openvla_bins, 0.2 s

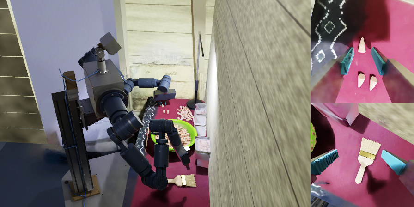R 161 324 1559, 30 71 64, 36 54 -76, 92. L 61 5 2196, -6 58 81, 99 -9 14, 36. Camera 1275, 0 -83 -56

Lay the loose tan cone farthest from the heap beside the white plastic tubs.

128 128 128 128 128 128 254 128 129 129 127 130 129 99
